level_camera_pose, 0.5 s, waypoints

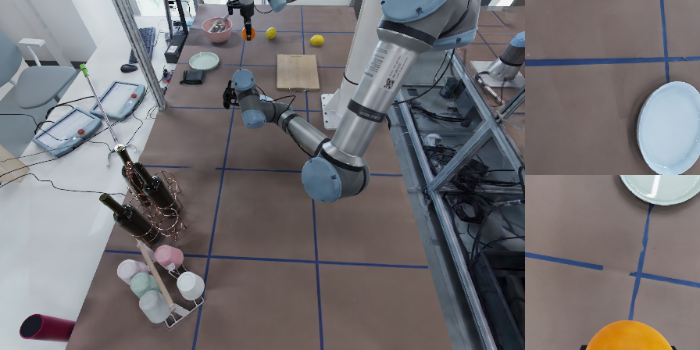R -89 802 1482, 0 100 0, -12 0 99, 66. L -57 856 919, 6 90 42, 13 -43 90, 87. Camera 1001, -1 83 56, 100 1 0
R478700621500600500488500599066 L486714480506590542513457590087

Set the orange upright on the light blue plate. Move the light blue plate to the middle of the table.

R476722580500600502487498599026 L486714480506590542513457590088
